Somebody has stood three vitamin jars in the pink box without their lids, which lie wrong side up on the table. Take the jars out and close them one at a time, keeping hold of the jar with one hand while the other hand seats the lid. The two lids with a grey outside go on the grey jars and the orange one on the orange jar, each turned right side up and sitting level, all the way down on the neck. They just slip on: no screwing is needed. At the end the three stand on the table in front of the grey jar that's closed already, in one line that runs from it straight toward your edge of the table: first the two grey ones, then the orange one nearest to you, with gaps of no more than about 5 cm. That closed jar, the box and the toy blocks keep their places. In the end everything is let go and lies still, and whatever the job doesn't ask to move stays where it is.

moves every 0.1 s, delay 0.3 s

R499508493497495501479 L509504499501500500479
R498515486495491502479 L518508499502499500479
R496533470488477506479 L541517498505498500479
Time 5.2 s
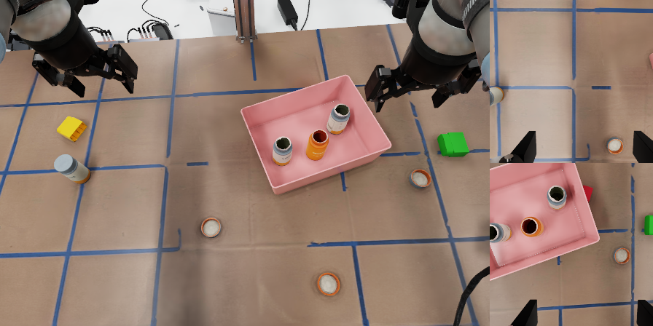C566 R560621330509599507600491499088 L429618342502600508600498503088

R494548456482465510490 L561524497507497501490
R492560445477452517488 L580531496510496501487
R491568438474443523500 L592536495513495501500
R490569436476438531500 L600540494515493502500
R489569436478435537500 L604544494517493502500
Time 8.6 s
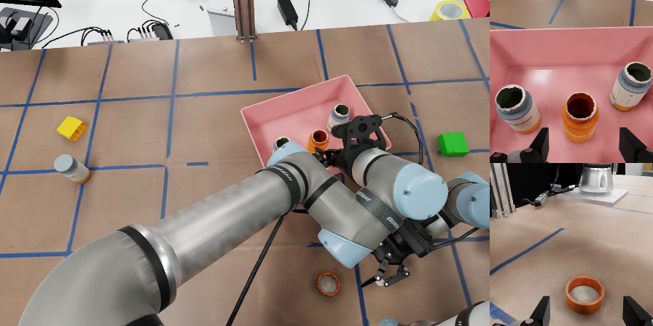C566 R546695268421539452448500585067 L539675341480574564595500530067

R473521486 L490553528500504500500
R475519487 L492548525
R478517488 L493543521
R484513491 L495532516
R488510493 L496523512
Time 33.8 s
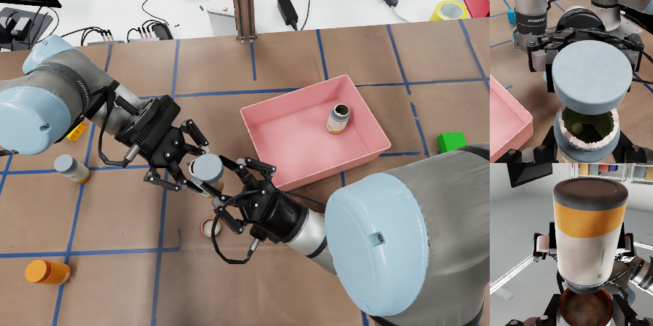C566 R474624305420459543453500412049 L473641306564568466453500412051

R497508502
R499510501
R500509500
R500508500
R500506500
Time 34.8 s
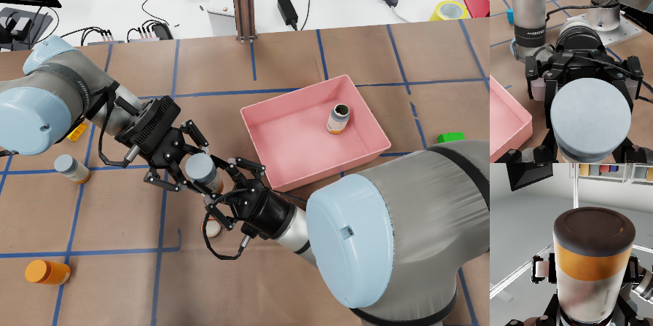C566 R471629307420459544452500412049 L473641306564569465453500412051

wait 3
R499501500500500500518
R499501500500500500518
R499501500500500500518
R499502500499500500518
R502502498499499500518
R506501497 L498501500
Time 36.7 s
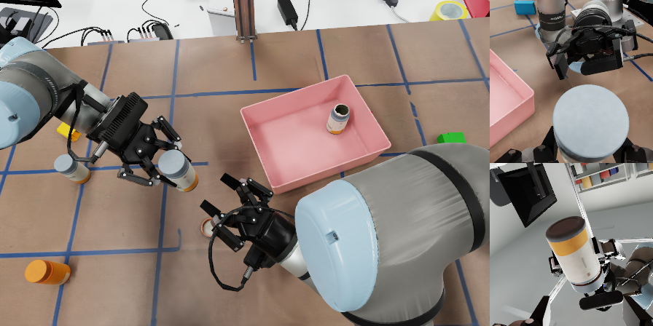C566 R473639302422471556457459419067 L457644311566569470458500409051

R487548487432516539500 L396538505500478502490
R489546487434520541500 L396540504500478503490
R491544486437524544500 L397543503500477503490
R492543486439527545500 L398546503500477503490
R494542485443531547500 L400550502500478503490
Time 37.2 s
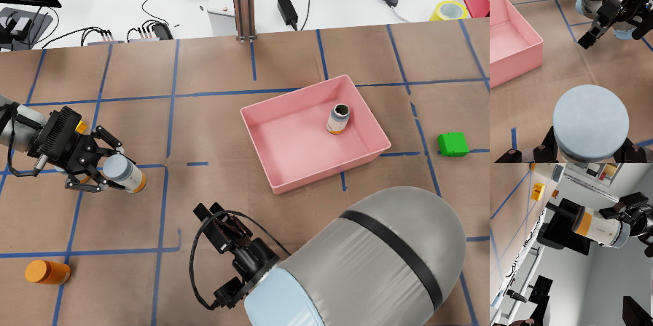C566 R468655298434498575477405477067 L426653314569570484477500403051

R496541485446533548500 L402553502500478502490
R497540484450536548500 L407560501500480502490
R499540484453538548500 L411566501499481502490
R500541484457541548500 L424571500499483502490
R501542484459543548500 L435575500499485501490
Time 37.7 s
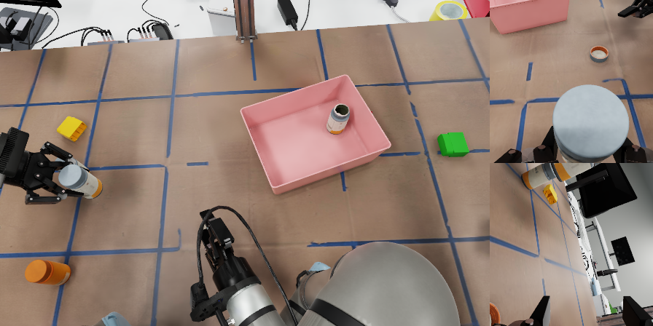C566 R465669294452523584525411539067 L395667315569573500500500400051

R503546485462545548500 L454567499499489501490
R504549485464546548500 L469558498499492500490
R504548488469543543500 L483542498500495500490
R504545491473539538500 L491529498
R503534494481530528500 L497518498
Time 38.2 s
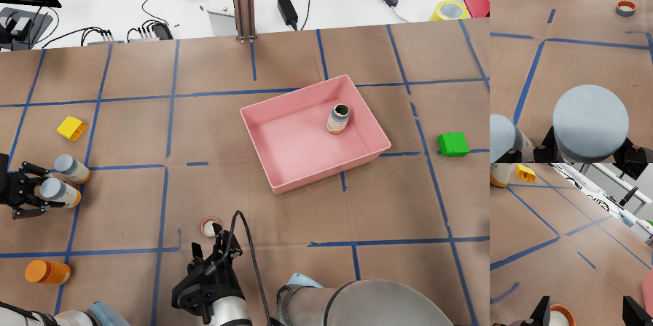C566 R465682290470543585575456549067 L373687316566574512517500401051

R502522497488520518500 L499511499
R501512498493512510500 L501507499499500500516
R500506499497506505500 L501504499499500499516
R500503500499503503500 L501503499499500499516
L501502499499500499516
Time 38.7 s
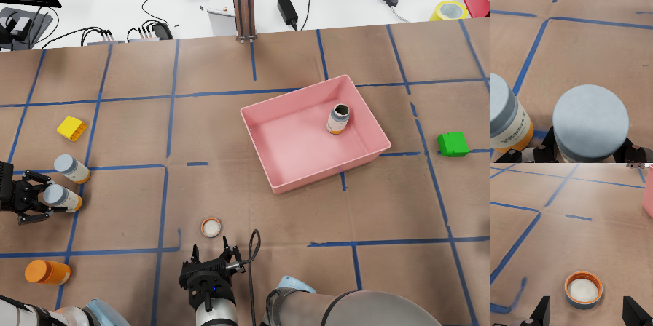C566 R466694287482556581597496524067 L369695316565574514520501402051

L501502499500500500516
hold
hold
hold
hold
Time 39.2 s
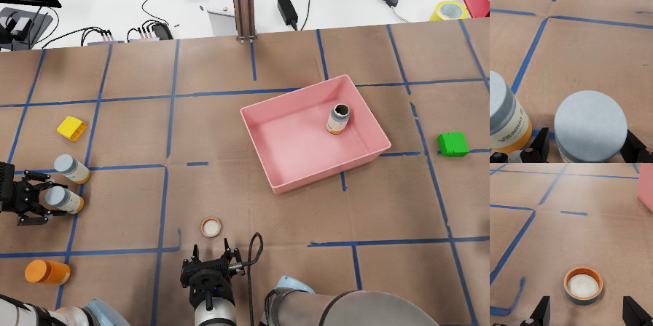C566 R467695287484557580598500520067 L369696316566574514520500402066

hold
hold
hold
hold
L497491500
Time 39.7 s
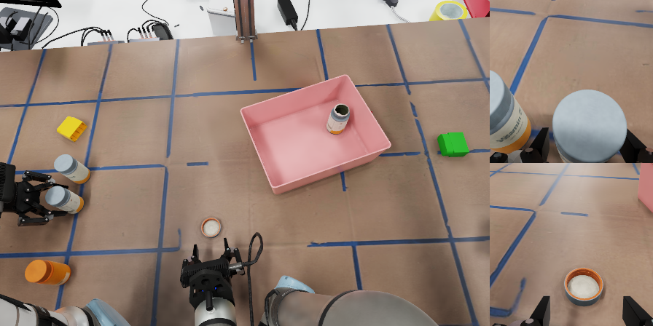C566 R466695287483557581598500520067 L370696315566574514520500402066

L494484499
L486465500
L478447501
L478428507
L480415512
L499411521
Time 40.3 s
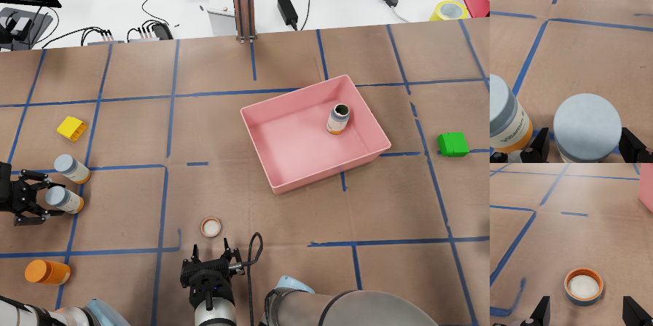C566 R466695287483557581598500520067 L368692315566574514520500402066

L517411528
L544421535
L565432538
L582447539500500499500
L594458539
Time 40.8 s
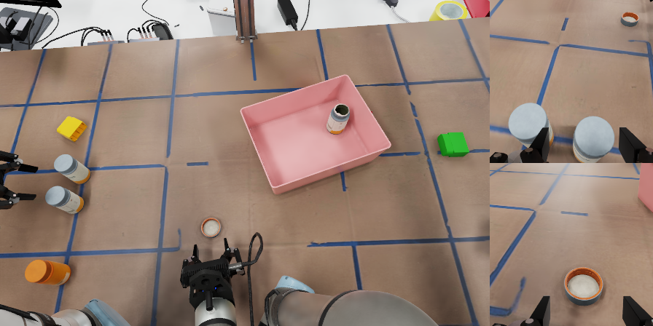C566 R466695287483557580598500520067 L365669320565574514520500402066

L602470537500500498500
L606477536500500497500
L610486533500500496500
L611491532501500496500
L613495530501500496500
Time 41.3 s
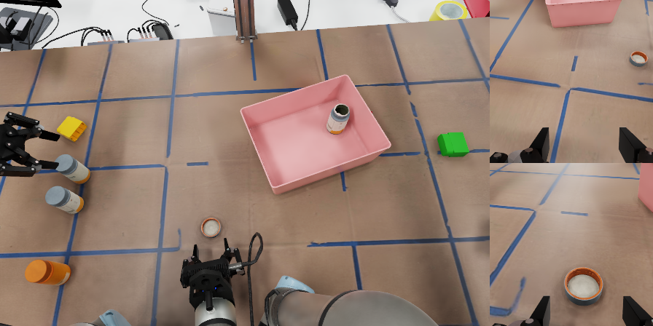C566 R466695287483557580598500520067 L389653331566574514520500402066

L613498529501500496500
L614502528501500496500
L614505527500500496500
L614508527500500497500
L614510526
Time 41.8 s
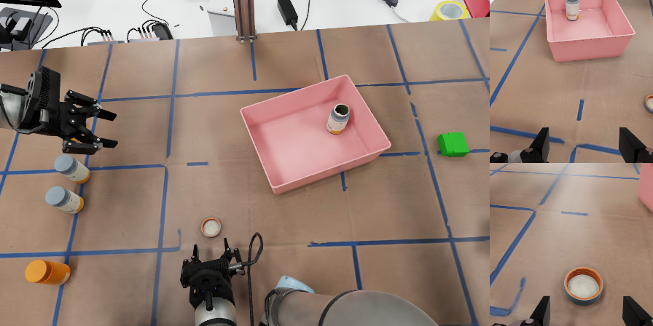C566 R466695287483557580598500520067 L422650341568572515521500402066

L614512525
L614514525
L614515525
L614517525
L614519524
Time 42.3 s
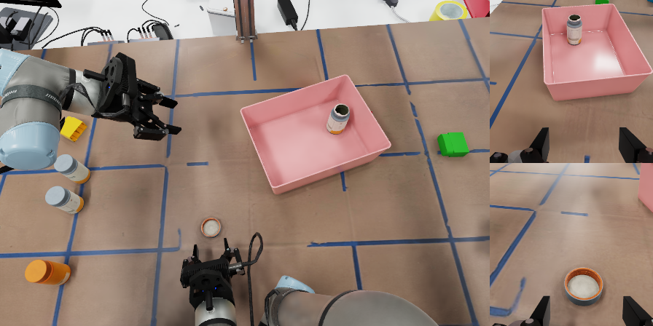C566 R466695287483557580598500520067 L456653350570570515521500402066

L614521524
L613523523
L613525523
L612528522
L611531522
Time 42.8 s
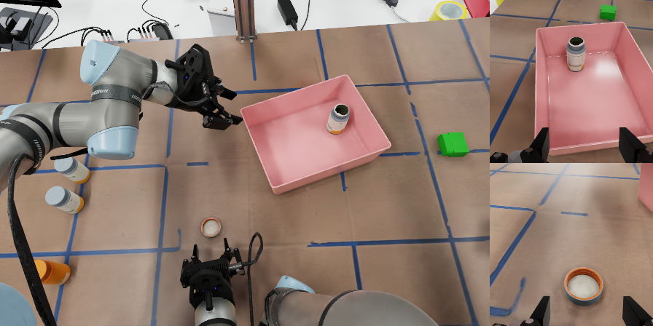C566 R466695287483557580598500520067 L489657358570570515521500402066

L607535521
L603538520
L586535516
L569532512
L546523508
